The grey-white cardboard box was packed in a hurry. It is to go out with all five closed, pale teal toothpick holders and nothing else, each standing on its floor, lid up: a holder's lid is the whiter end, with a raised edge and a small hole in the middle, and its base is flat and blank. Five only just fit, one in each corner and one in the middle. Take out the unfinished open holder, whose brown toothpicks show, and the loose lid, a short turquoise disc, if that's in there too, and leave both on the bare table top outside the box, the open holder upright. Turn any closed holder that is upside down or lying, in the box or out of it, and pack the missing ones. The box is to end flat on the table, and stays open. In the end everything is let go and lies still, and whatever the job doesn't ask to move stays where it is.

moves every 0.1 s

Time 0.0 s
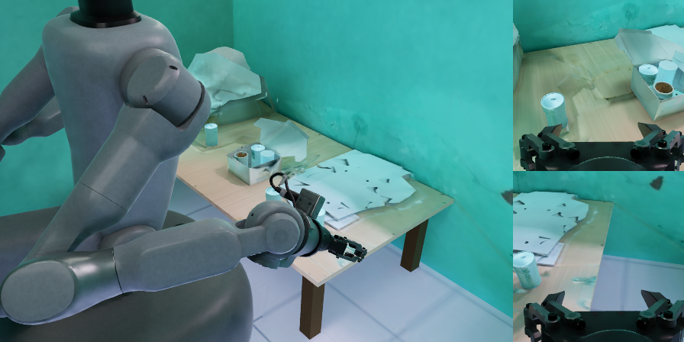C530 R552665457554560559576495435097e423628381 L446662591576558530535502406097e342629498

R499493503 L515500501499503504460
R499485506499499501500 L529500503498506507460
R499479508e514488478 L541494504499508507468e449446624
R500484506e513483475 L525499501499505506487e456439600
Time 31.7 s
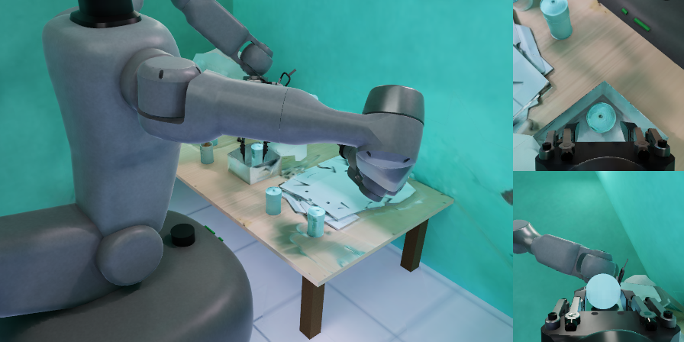C530 R534618547452480585576539552040e552581414 L501678567499591458400502507053e435551600

L498514493
L498509496
L498507497
L499507497
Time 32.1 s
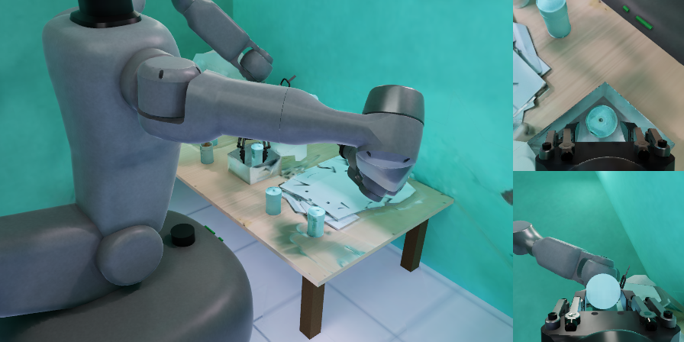C530 R534618547452480585576539552040e552581414 L501682566498591458400502507053e436553600

L498508497
L498507498e500506502
L498506498e499506502
L500505497
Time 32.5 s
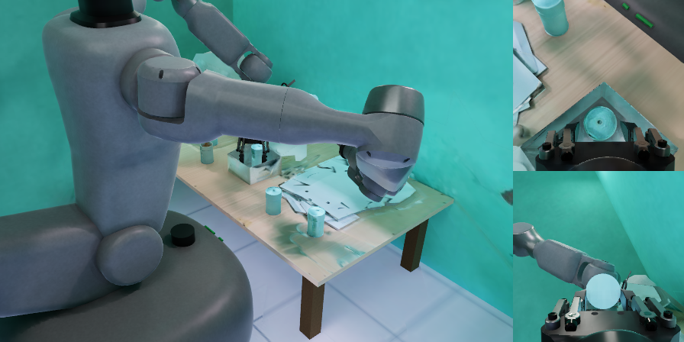C530 R534618547452480585576539552040e552581414 L500684565498591458400501507053e437555600

L500505497
L500504498
hold
hold
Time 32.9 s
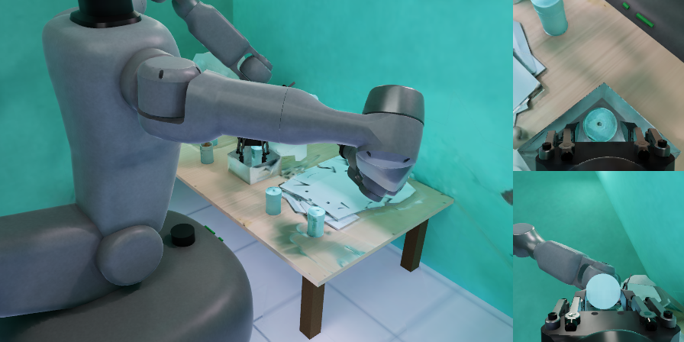C530 R534618547452480585576539552040e552581414 L500685564498591458400501507053e437556600

hold
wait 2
L500500500500500500460
L500500500500500500460
L500500500500500500460
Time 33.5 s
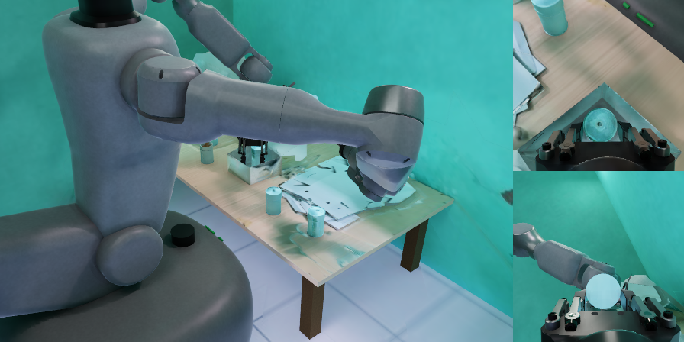C530 R534618547452480585576539552040e552581414 L500686564498591458400501507041e437556600

L500500500500500500460
L500500500500500500460
L500500500500500500460
L500481500
L500462500
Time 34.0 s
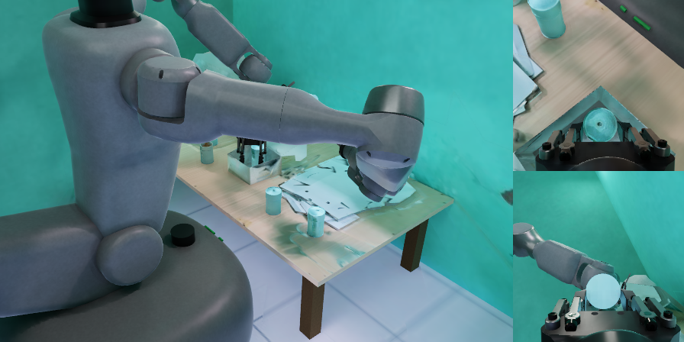C530 R534618547452480585576539552040e552581414 L499682564497591458400500507041e436554600

L504449502
L504449501
L502454498
L502457496500499499490e479483500
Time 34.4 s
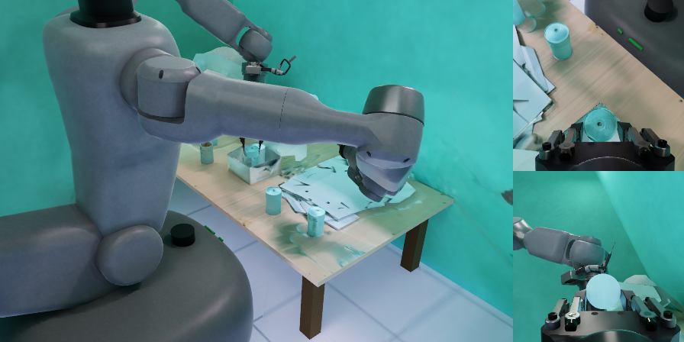C530 R534618547452480585576539552040e552581414 L499664563497591458400500507041e429545600

L498475485500497499490e484491501
L496491475500496499490
L492506467500497500490
L494512468500496499490
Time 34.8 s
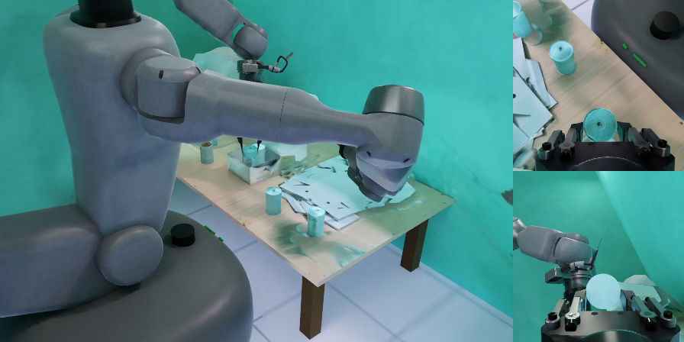C530 R534618547452480585576539552040e552581414 L498662554501591458400501500041e427543600

L493516467499496500490
L490520467499496501490
L490521467499496501490
L490519469499497500490
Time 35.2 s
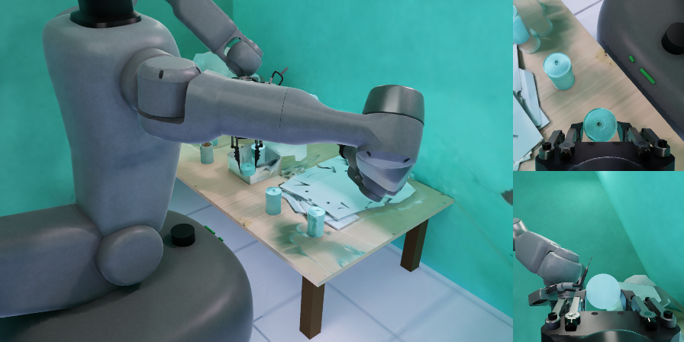C530 R534618547452480585576539552040e552581414 L496670542504591458400502493041e430546600

L492521476499497500490
L494521482
L495520487500498501490
L496512492e503512502
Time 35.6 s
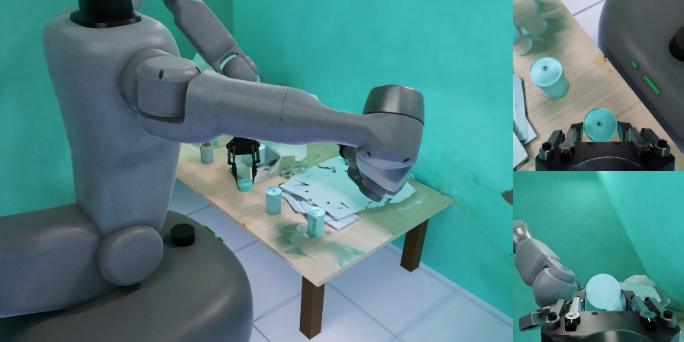C530 R534618547452480585576539552040e552581414 L494678536506591458401502490041e433551600

L497510496e501511503
L499510498
L500511500
L500509500
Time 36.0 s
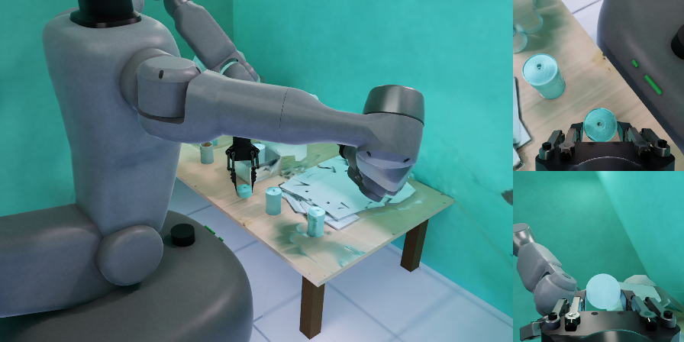C530 R534618547452480585576539552040e552581414 L494682535506591458401502490041e434555601

L499507500500499500490
L499506500
L498506501
L498507501
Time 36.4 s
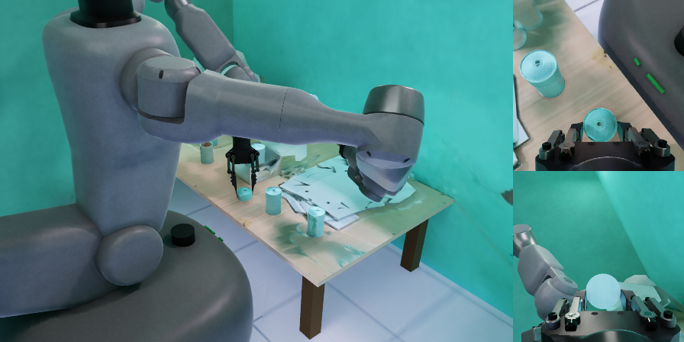C530 R534618547452480585576539552040e552581414 L494684535506591458401502489041e435556601

L499507501
L499505500
L499502501
hold
